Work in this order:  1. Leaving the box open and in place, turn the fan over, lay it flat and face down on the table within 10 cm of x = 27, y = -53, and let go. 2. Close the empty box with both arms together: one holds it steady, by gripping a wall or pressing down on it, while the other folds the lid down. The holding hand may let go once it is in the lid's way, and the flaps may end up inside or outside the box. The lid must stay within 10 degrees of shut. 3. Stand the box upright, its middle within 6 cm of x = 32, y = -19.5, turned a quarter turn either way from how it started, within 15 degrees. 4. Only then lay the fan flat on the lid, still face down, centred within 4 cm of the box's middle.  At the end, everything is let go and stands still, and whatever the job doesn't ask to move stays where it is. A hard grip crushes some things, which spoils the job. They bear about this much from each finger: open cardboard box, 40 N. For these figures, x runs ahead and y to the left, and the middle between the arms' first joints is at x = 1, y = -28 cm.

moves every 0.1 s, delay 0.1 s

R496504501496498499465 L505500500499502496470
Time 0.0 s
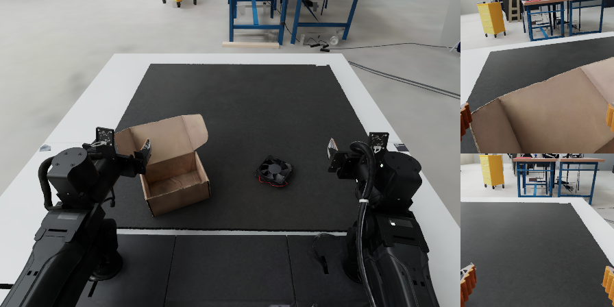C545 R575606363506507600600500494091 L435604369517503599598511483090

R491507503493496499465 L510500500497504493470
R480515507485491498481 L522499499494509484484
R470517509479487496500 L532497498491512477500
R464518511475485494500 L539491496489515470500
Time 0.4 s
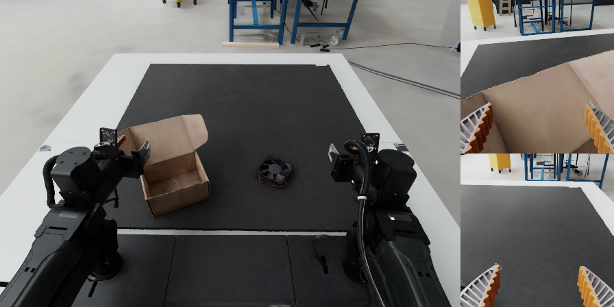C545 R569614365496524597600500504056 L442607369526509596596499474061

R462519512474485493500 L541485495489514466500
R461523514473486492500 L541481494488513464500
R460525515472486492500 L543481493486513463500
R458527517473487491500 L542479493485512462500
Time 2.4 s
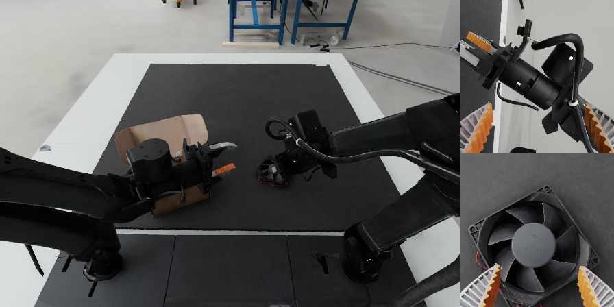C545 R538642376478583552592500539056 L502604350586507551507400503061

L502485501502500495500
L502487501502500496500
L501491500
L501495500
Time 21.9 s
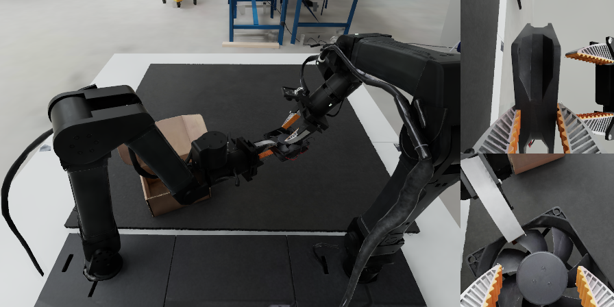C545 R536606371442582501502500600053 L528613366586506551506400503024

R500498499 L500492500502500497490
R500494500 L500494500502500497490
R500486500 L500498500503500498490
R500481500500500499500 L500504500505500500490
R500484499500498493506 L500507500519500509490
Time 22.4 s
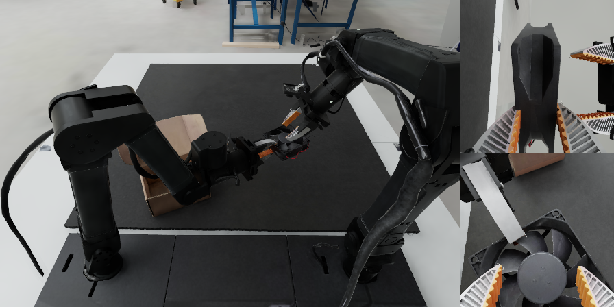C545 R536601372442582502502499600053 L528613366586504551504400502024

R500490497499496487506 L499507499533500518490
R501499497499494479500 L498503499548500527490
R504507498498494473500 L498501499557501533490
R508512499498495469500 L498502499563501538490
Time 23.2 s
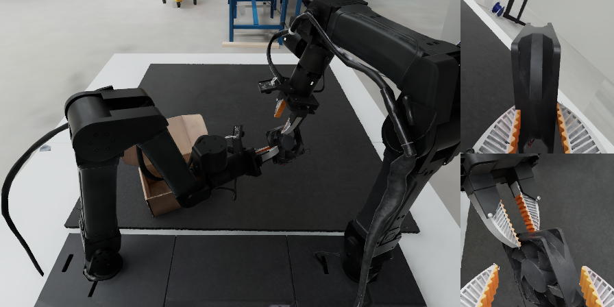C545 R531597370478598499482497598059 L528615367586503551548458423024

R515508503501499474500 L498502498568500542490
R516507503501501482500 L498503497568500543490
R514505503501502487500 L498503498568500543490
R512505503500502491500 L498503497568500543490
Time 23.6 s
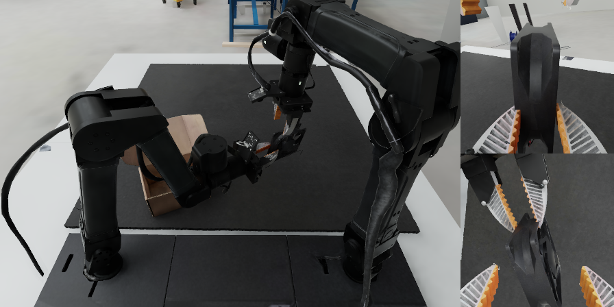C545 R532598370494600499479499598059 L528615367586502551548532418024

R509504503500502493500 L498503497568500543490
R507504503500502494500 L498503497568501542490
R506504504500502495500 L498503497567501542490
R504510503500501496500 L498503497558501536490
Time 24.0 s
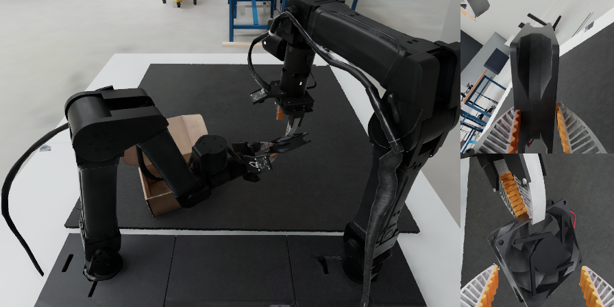C545 R533598370498600500480500598059 L528614367586502551522588459024

R503514502 L498503497548500530490
R501518501 L498503497531500520490
R500521501 L498503497518500512490
R499514502 L498503497509500506490
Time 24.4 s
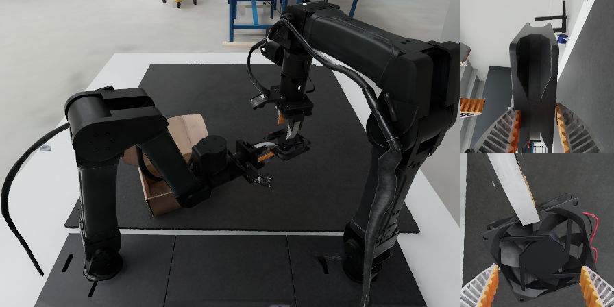C545 R534603370501600497481503598059 L528614367586502551500600495024

R499507502 L498503497505500503490
R499501503503500501500 L498503497
L498503497
L498504497
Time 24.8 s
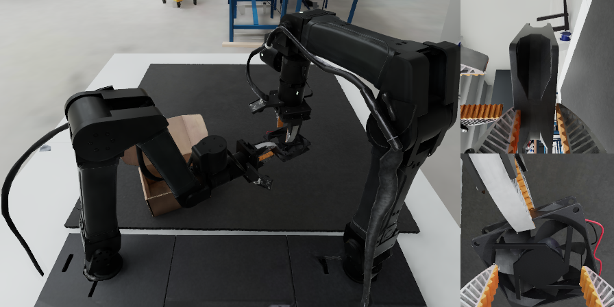C545 R534605371501600498481502598059 L528613367586502551498600500024

L499504497
L500503498
hold
R500497499
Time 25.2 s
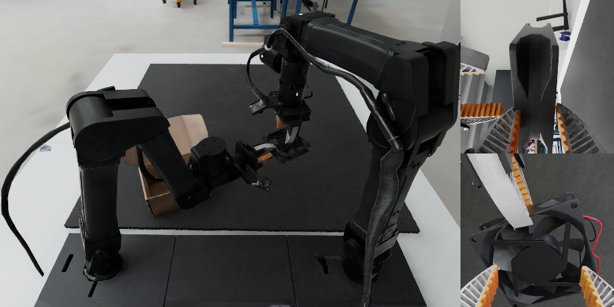C545 R534605371501600499481502598059 L528614367586502551498600500024

R500498499
hold
hold
hold
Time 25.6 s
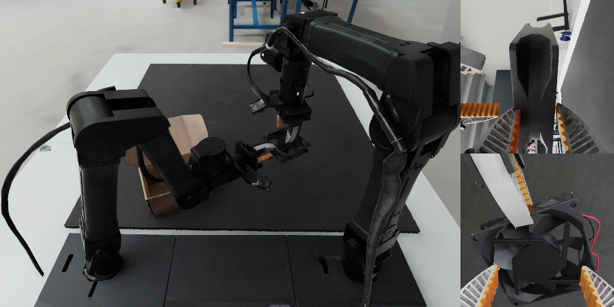C545 R534605371500600500481500598059 L528614367586502551498600500024

hold
R502506501
R503510503
R503509503
R503508504
R503508504
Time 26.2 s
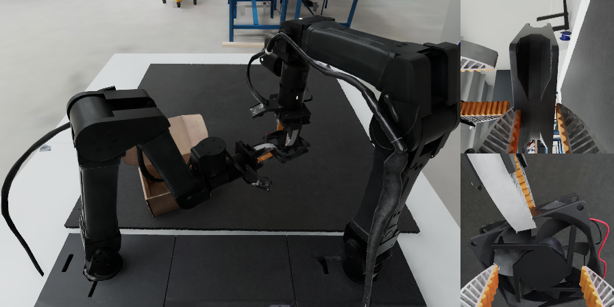C545 R534608371501600499481501598059 L528614367586502551498600500024

R504509503
R504507503
R503504504
R503503503
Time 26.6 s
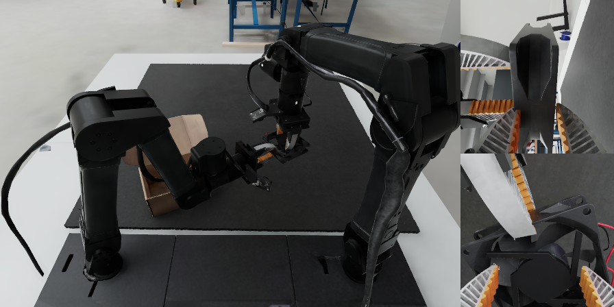C545 R535611370501600498481502598059 L528614367586502551498600500024

R503504502
R504503501
R503501502
R503499503
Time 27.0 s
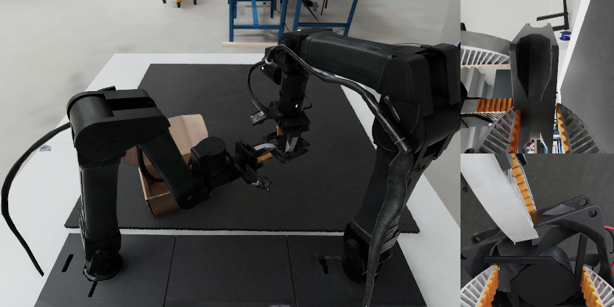C545 R535612370501600499481502598059 L528614367586502551498600500024

R503499503
R503499502
R503499502
R503499501
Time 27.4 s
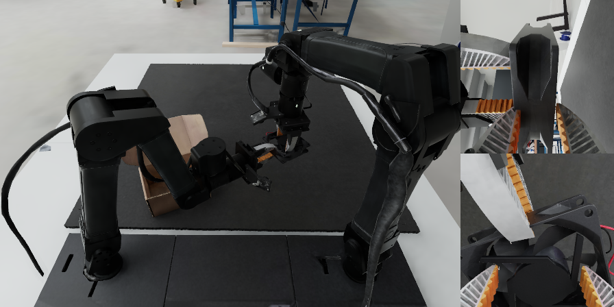C545 R535612371500600499481501598059 L528614367586502551498600500024

hold
hold
hold
hold
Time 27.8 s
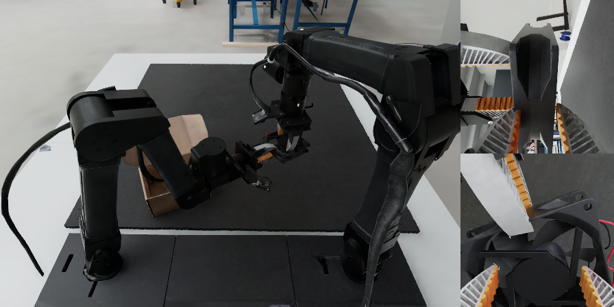C545 R536612371500600500480500598059 L528614367586502551498600500024

hold
R500500500499501500460
R500500500500501500460
R500500500500501500460
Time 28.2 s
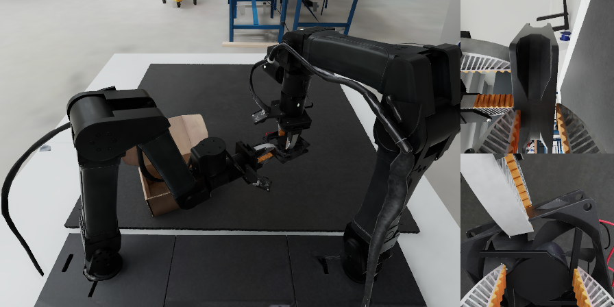C545 R536612371500600500480500598048 L528614367586502551498600500024

R500500500500501500460
R500500500500501500460
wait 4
L500500500500500500533
L500500500500500500533
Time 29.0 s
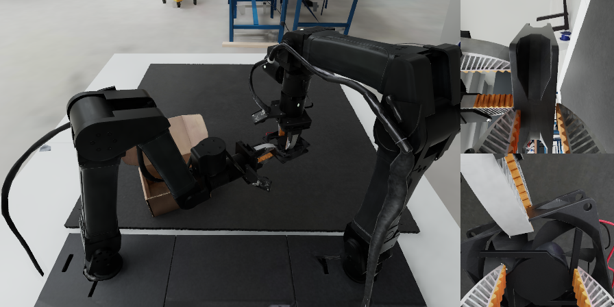C545 R536612371500600500481500598048 L528614367586502551498600500028

L500500500499500500527
hold
hold
hold
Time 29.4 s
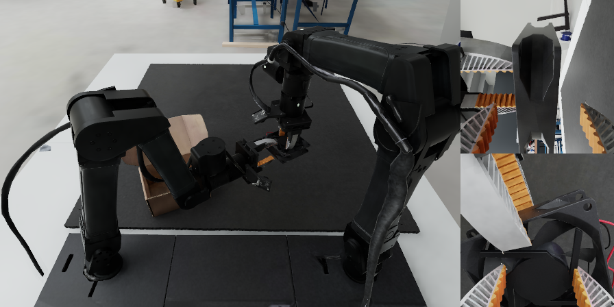C545 R536612371500600500482500598048 L528614367586501551499600500055

hold
R506501503 L498501499
R512502506 L495501498
R524512507499505500490 L488498493
R531521506499510499490 L481493489
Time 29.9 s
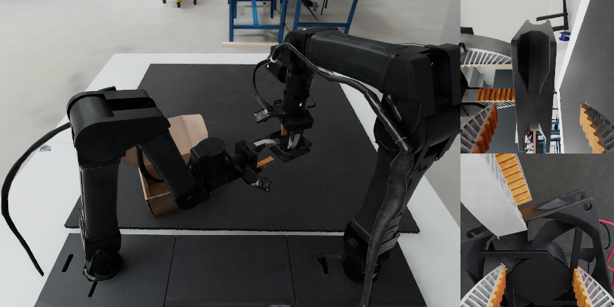C545 R539613372500600499485501599048 L526616366586503551497600498055

R535536498499517499490 L472482492500500501500
R533544493501522500490 L466474498499499502500
R531549490504525501490 L462474518494496507460
R530550493506527501490 L460481535489494513460
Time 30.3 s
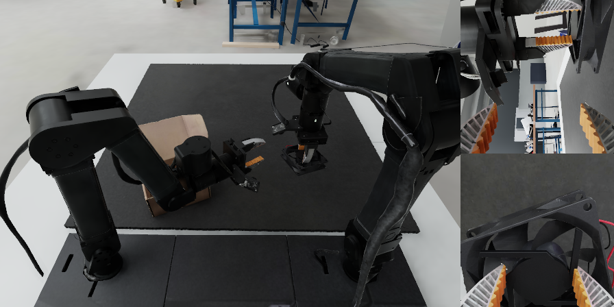C545 R553628366502600492506508599048 L516606365584502554498600499037

R525548499508524502490 L460494547481494517463
R522545503509521502490 L463502551474494519484
R513536508509514501490 L462509549468495518500
R507528511509508501490 L460512545463495517500
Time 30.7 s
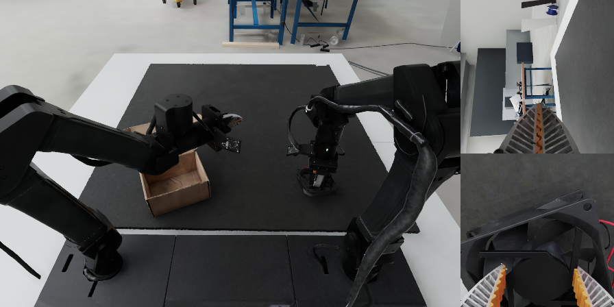C545 R562644361501600493530507595048 L503597386575519563488598484000

R501518514508504501490 L455514540460494514500
R499513512506502501490 L452515536459493511500
R498508509503501501490 L449526532455492509500
R499506506 L446533527453492508500
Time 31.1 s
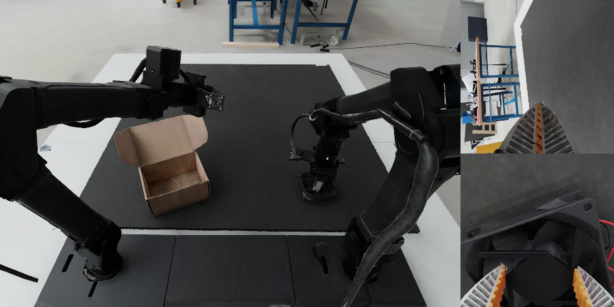C545 R562647363500600500532500595048 L488593405563545563484587453000

R499506503 L444538520453492506500
R499506501 L443540514453493504500
R499505500 L443546503453495503500
R499505500 L444549496454497501500
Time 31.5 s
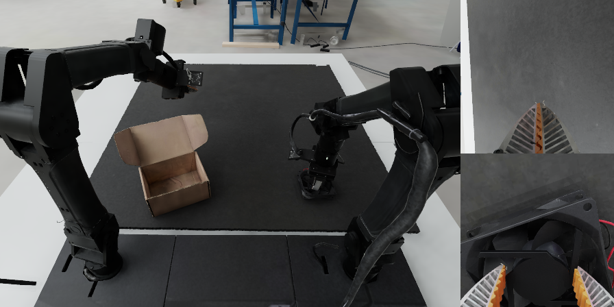C545 R562648364500600501532499595048 L469602420551571547488561421000

R499504500 L450550483456500500500
R499502500 L455548475459503498500
L465541467464506496500
L471534464468508494500
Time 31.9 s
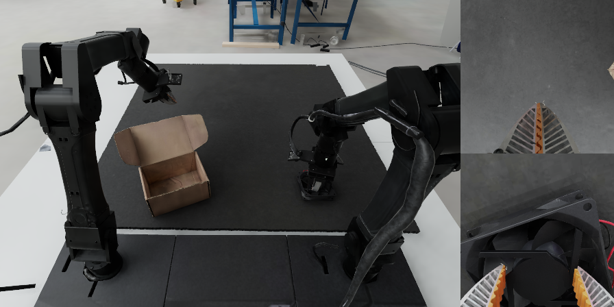C545 R562649364500600499533501595048 L452617422547586521491528404000

L478525462472509493500
L483519464476509491500
L490512467481508491500
L494507472484507492500
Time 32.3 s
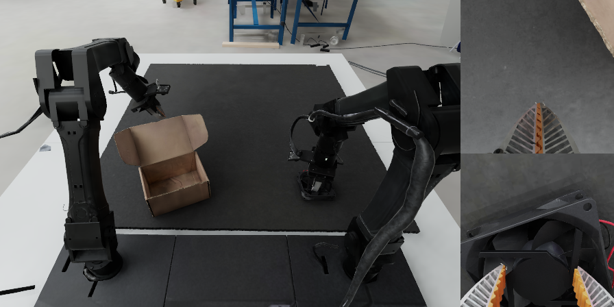C545 R562649364500600499533501595049 L444626415549587500486507401000

L499501479489505492500
L502497484492504493500
L503497486493502493500
L503497488494501494500
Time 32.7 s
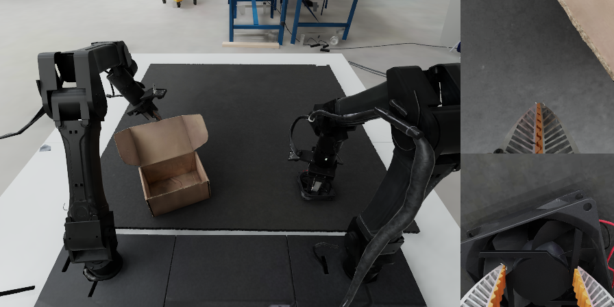C545 R562649364500600499533501595049 L443627412550587493483502402000

L503497490494501494500
L502497490495501494500
L502498491495500495500
L501499492496500496500
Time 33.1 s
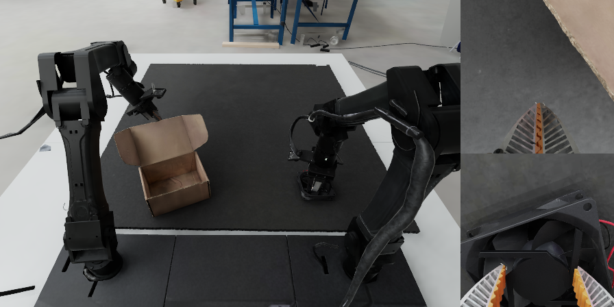C545 R562649364500600499533501595049 L443626411553585491482501402000

L502500494497500498500
L502501497
L501501499
L500502500
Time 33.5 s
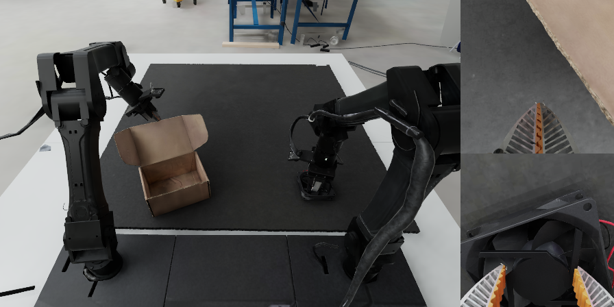C545 R562649364500600499533501595049 L443626410554583489482499402000

hold
hold
hold
R500500500500500500514
R500500500500500500512
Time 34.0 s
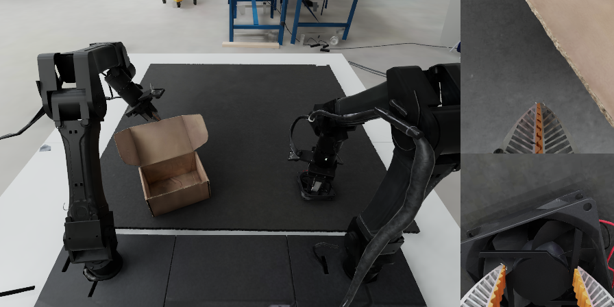C545 R562649364500600499533501595049 L443626410554583489482498402000

R500500500500500500511
hold
hold
hold
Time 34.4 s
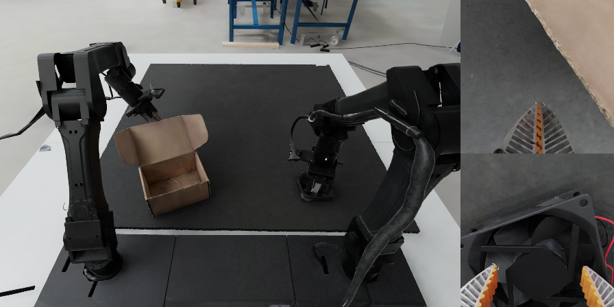C545 R562649364500600499533501595060 L443626410554583489482499402000

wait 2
R500497500
R500493500
R499485500
R497477501501500500500
R485472500505503500510
R473470497508506500510
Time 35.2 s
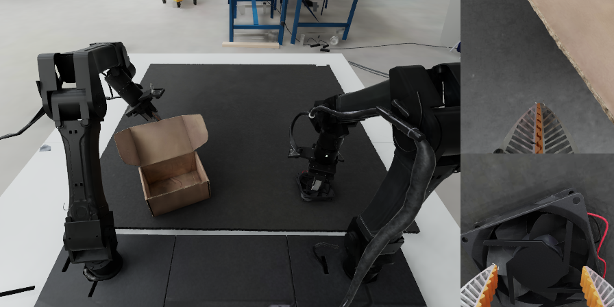C545 R562645365500600500533500594062 L443626410554583489482499402000

R455473494511511502506
R444476494514515503500
R439479495515520506500
R438481497517523509500
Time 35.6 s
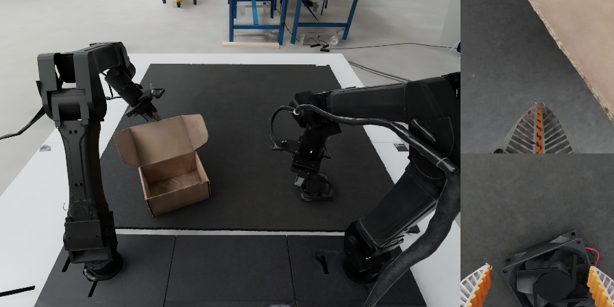C545 R543636362496599512539490592070 L443626410554583489482499402000

R439483499518526512500
R438483501519527514500
R436483503519527517500
R435482505519527519500
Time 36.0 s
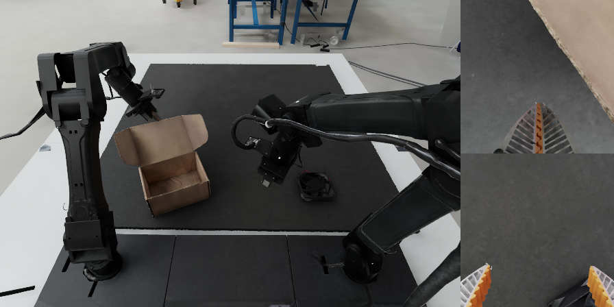C545 R522631359489595528556483581070 L443626410554583489482499402000

R433480507518526522500
R430479508518526523500
R427478509518525525500
R425477508519524526500
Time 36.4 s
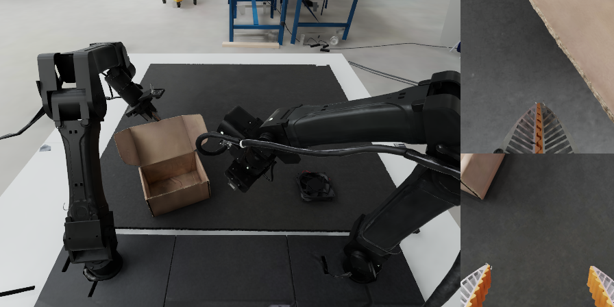C545 R502629356480588542572484567070 L443626410554583489482499402000

R426479507519523527500
R427480506519522527500
R432483506519520525500
R437484506518519523500
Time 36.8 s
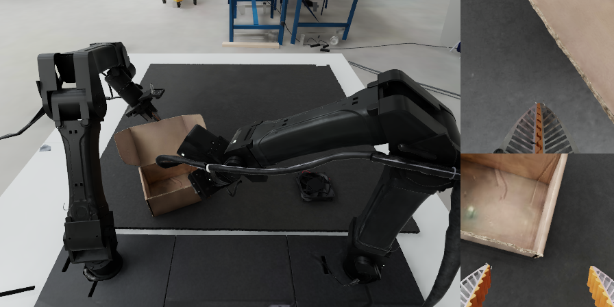C545 R483628354473579555583489555070 L443626410554583489482499402000

R447486506517516520500
R455487506517514518500
R469488506514512514500
R477488507512510512500
